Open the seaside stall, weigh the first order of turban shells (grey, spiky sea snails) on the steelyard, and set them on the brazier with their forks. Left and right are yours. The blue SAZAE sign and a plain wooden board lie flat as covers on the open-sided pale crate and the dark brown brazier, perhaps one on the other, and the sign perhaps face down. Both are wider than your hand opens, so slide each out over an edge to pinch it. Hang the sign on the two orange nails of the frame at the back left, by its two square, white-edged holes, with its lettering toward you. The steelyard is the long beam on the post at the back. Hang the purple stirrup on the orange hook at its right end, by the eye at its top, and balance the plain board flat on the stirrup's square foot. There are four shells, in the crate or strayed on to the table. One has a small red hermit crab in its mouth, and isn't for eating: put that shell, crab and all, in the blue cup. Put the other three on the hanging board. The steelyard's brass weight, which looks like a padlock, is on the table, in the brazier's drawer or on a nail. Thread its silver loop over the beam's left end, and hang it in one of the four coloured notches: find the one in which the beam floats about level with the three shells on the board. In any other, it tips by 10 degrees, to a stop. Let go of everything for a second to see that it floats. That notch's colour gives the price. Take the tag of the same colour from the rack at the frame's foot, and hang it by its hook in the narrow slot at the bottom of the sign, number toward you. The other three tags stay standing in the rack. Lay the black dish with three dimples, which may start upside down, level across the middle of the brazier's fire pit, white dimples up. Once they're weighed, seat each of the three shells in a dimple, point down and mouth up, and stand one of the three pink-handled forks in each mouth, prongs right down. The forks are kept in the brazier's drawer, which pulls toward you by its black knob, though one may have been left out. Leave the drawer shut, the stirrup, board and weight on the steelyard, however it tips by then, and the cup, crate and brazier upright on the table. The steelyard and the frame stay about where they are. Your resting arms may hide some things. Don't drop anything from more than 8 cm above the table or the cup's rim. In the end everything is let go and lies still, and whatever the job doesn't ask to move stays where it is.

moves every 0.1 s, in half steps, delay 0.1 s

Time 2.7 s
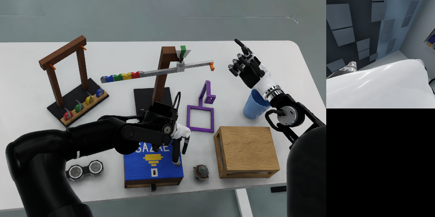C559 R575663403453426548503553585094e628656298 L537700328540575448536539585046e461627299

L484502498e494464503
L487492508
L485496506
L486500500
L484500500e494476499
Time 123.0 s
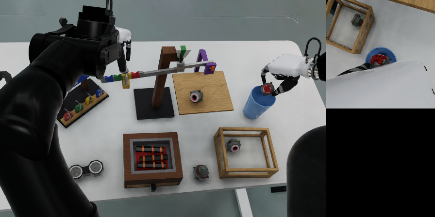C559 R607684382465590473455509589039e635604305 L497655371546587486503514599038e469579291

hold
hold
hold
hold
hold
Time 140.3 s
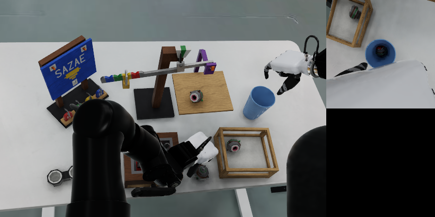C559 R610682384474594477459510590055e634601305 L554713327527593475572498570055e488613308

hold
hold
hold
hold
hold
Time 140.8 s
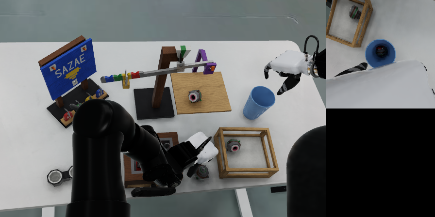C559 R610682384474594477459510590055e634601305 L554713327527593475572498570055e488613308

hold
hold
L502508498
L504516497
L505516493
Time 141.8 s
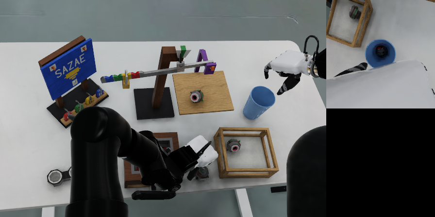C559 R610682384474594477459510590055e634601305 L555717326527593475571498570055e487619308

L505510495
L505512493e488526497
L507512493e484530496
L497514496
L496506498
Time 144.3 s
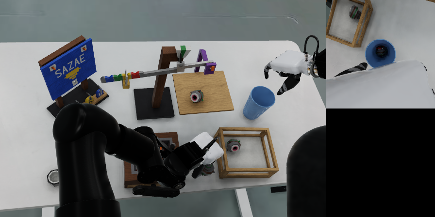C559 R610682384474594477459510590055e634601305 L556707325527593475571498570045e481616307

hold
hold
hold
hold
hold
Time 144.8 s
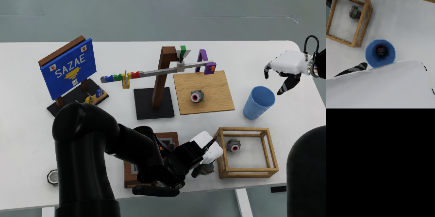C559 R610682384474594477459510590055e634601305 L556707325527593475571498570045e480616307

hold
hold
hold
hold
hold
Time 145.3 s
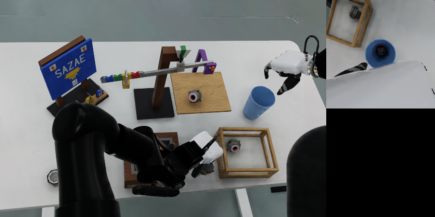C559 R610682384474594477459510590055e634601305 L556707325527593475571498570045e480616307

hold
hold
hold
hold
hold
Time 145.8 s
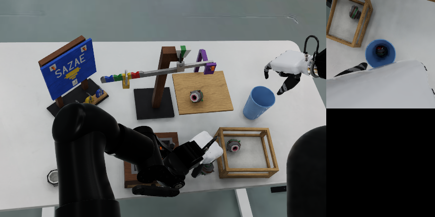C559 R610682384474594477459510590055e634601305 L556707325527593475571498570045e480616307

hold
hold
hold
hold
hold
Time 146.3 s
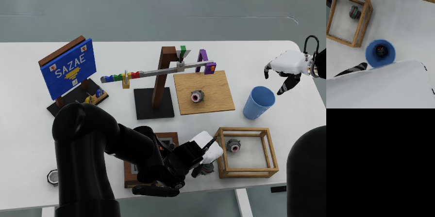C559 R610682384474594477459510590055e634601305 L556707325527593475571498570045e480616307

hold
hold
hold
hold
hold
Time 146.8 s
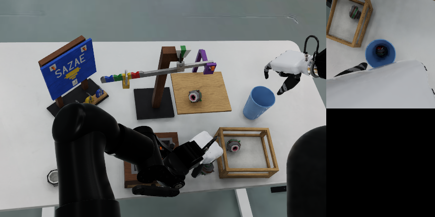C559 R610682384474594477459510590055e634601305 L556707325527593475571498570045e480616307

hold
hold
hold
hold
hold
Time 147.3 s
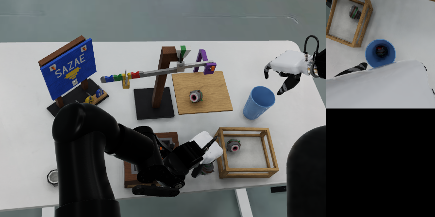C559 R610682384474594477459510590055e635601305 L556707325527593475571498570045e480616307

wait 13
R493496489497504510500 L505486507497500490490
R489490478492508519500 L509470511492500481490
R478480453483518540500 L514436530485496458490
R468470434477528558500 L517408544479494441490
R466466419472532567505 L511394560476492433490
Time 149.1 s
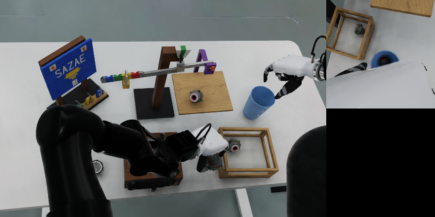C559 R605679377452583473465510593055e640601301 L561697327546582467571488570045e473616305

R466466417469532571505 L511394562475492428490
R466468413469532573505 L511402558474492430490
R464468413469532573500 L512410552474494434490
R462474419469532573500 L510442533481496455490
R459480426471532575500 L510468519487498472490
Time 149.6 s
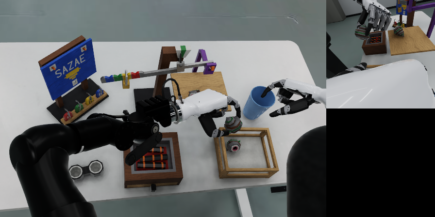C559 R594671356406527478483520597058e655604287 L566668341585533458552465578045e463626301

R459492441475530575505 L508488503492500487490e503530494
R456502450477528574505 Le499522494
R452514462477528574505 L501510494
R443520469479526576500e499626506 L500504496
R443526473481524574505e502674466
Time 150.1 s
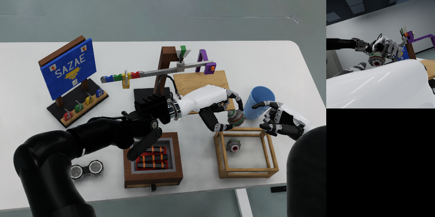C559 R581667344409459505492530595061e658617284 L567665343587524458548464580045e463631300

R450526478480530578500e487704428
R466528482482526562500e477672429
R479524487486522547500e470628436
R491518493491510521500
R494506497497502506500
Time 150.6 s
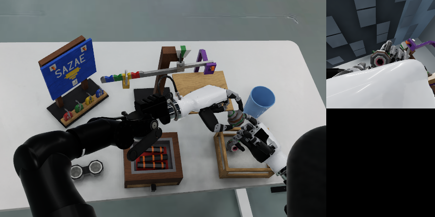C559 R571670341439424524492536593063e656650274 L567665342587523457548464580045e463631300

hold
hold
hold
hold
hold
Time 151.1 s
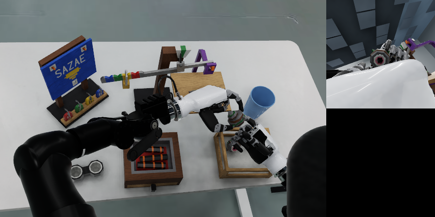C559 R571671340441423525492536593063e655652273 L567665342587523457549464580045e463631300

hold
hold
hold
hold
hold
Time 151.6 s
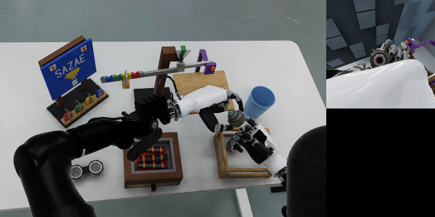C559 R571671340441424525492536593063e655652273 L567665342587523457549464580045e463631300

hold
hold
hold
hold
hold
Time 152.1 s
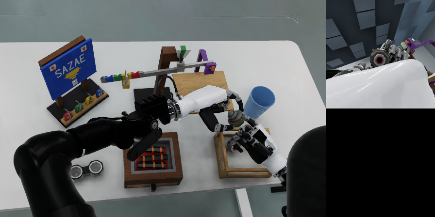C559 R571671341441424525492536593063e655652273 L567665342587523457549464580045e463631300

R498494500492506497500
R494490499485512492500
R497488496489508495500
R497486496489508495500e508504471
R496488500485512492500e506508466
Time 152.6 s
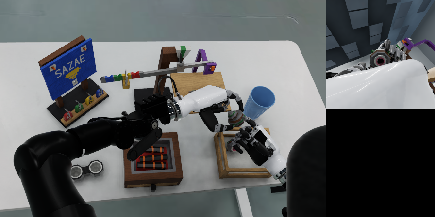C559 R570669341438430536501545589063e656651272 L567665342587523457549464580045e463631300

R496488498488508497500
R494490499
R493492505
R493490505e493514489
R491488505e494518487
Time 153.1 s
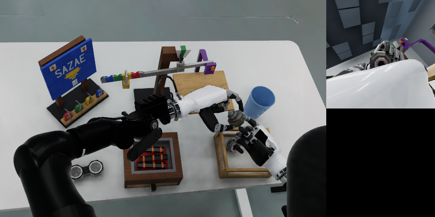C559 R568667341438433541505549587063e657652269 L567665342587523457549464580045e463631300

R491490505
R491490505
R494492501
R498496500
hold
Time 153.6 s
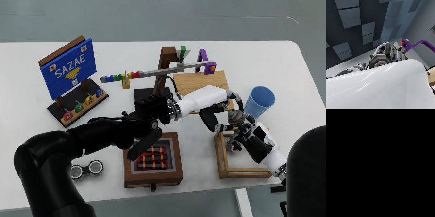C559 R567666342438433541505549587063e656654268 L567665342587523457549464580045e463631300

hold
hold
R498498500500500500460
R498498500500500500460
R500500500500500500460
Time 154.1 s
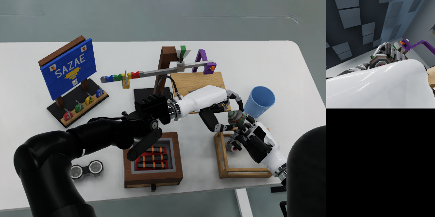C559 R567665342439433541505549587045e656654268 L567665342587523457549464580045e463631300

R500500500500500500463
R500500500500500500463
R500500500500500500463
hold
hold
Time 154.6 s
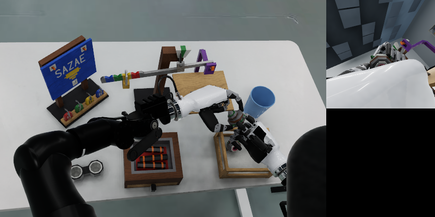C559 R567665342439433541505549587043e656654268 L567665342587523457549464580045e463631300

hold
hold
hold
L500500500500500500523
L500500500500500500523
